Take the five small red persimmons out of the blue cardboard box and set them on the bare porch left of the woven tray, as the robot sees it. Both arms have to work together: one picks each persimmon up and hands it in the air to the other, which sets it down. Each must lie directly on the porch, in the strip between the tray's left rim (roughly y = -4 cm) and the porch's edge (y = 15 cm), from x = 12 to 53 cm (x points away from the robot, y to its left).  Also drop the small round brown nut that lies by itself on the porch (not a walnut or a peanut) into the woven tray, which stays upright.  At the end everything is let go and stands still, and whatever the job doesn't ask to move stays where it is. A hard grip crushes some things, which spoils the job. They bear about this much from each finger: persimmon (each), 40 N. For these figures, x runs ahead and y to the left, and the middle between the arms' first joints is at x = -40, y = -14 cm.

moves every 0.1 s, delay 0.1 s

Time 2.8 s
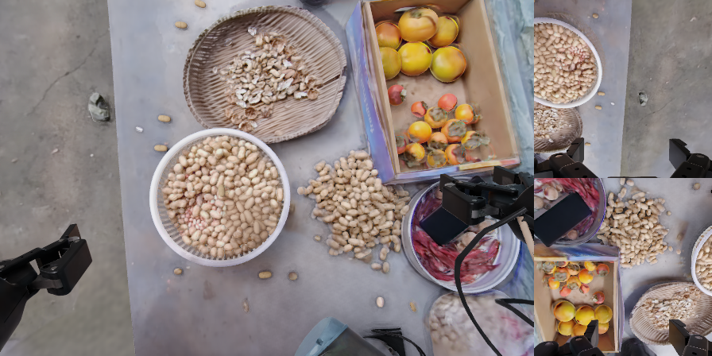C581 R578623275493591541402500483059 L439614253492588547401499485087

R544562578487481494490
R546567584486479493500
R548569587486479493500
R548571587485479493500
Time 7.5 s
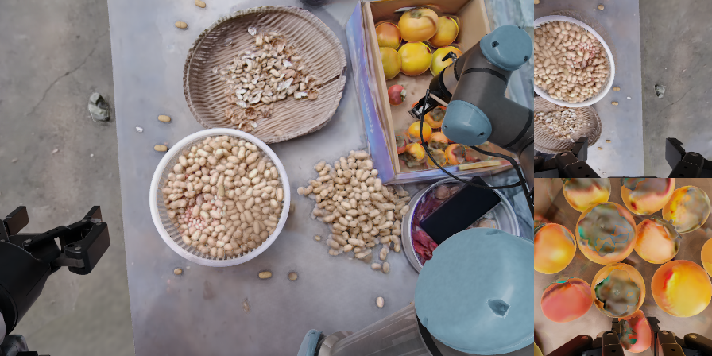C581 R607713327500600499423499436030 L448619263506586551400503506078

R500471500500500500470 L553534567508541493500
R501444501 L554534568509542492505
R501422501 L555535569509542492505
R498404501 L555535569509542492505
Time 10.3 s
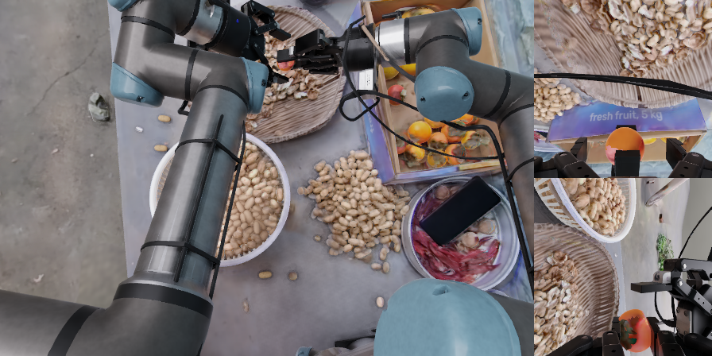C581 R518667334412546504454411502030 L522668334579562496505500600082

hold
hold
hold
L500500499500500500460
L500500498500500500460
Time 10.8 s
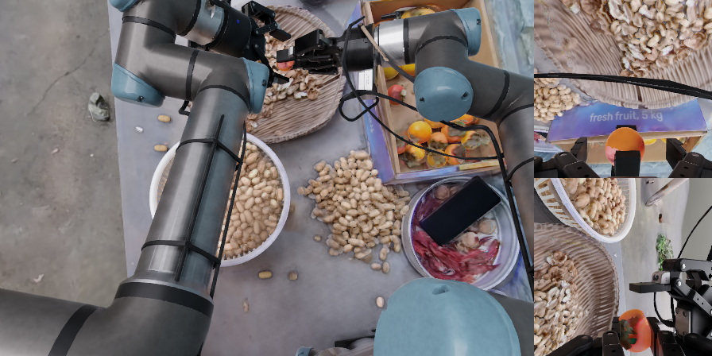C581 R518667334412546504454411502030 L522668334578562496505500600082

L500500498500500500460
hold
L500498499500500500460
L500497500501500499460
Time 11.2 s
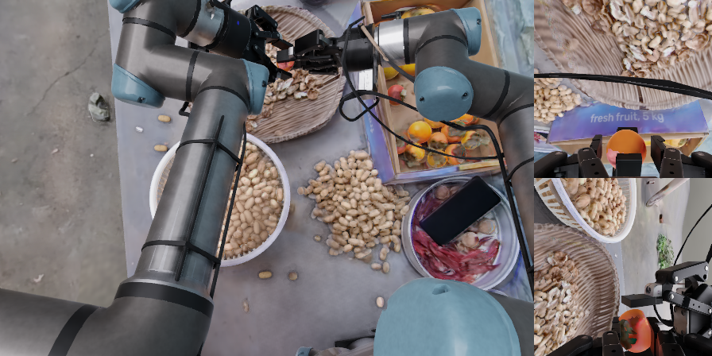C581 R518667334412547504453412502030 L522669334578562496505501600042

L500497500501500499460
L500498500501500499460
L500498500500500500468
L500498500500500500468
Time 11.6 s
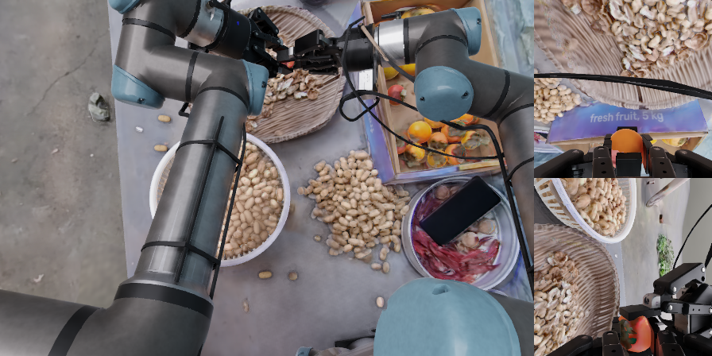C581 R518667334412547504453412502030 L522668334579562496505500600032

L500498500500500500468
R500499501500500500532 L500497500
R500497501500500500532 L500496500
R513491500500500499532 L489489500
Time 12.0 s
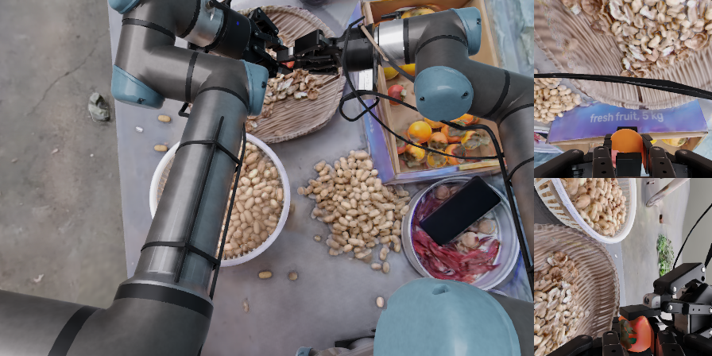C581 R518667334412547504453412502030 L522668334579562496505500600032

R525485500500500499532 L478483501
R553486499500499491525 L453485503500498504490
R576487499501497483510 L431489505499496509490
R597497500501495472500 L412504506499494515490
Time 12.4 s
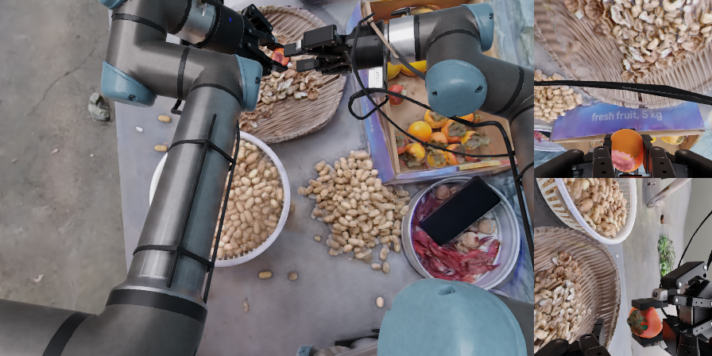C581 R525665334413550503450413502062 L515665334578563497504500600032

R611505501502493462500 L399517507499493521490
R619512501502492456500 L391527508499492524490
R624516502503492452500 L387534508499491526490
R627517503503492450500 L386538508499491527490
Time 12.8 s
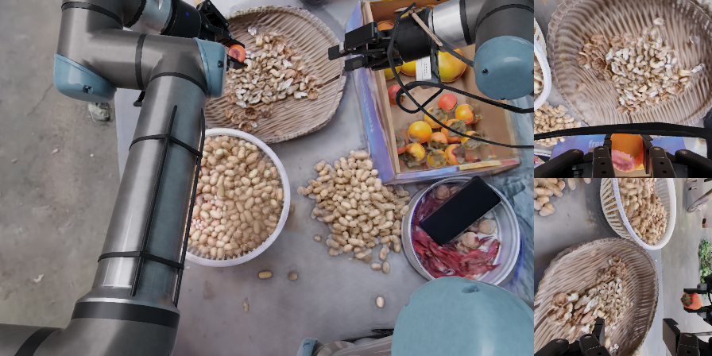C581 R551667334433574499426433497062 L492670336566575501498501600032

R629518503503492449500 L386541508499490527490
R619528503503493452500 L400555507499491524490
R609539503502494456500 L414569506498492521490
R581559503502495467500 L441583505499495515490
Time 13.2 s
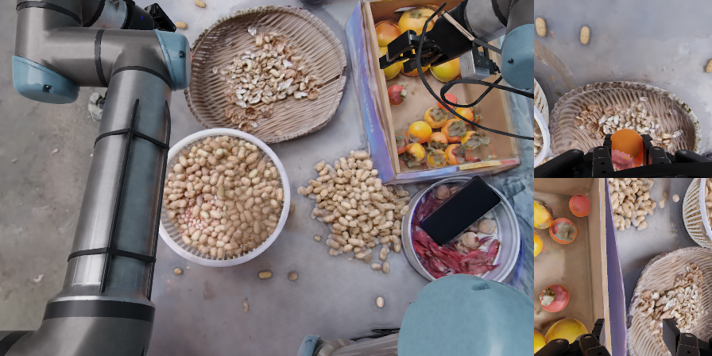C581 R581672335469595498406469490062 L466680338548588505490500600032

R557578501501497477500 L463594502499497510490
R534578500500498487500 L480587501499498505490
R518573499500499493500 L490578500
R509553499500500497500 L495562499
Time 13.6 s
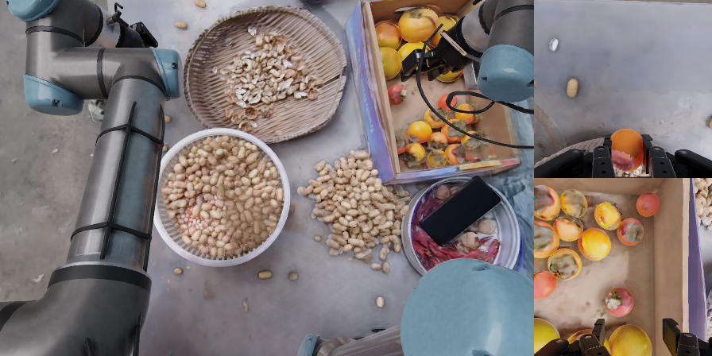C581 R594689335487599498402487487062 L458701339541591505488500599032

R504534499 L497549499
R502520499 L498533499
R501510499 L499521499
R501506499 L499513500
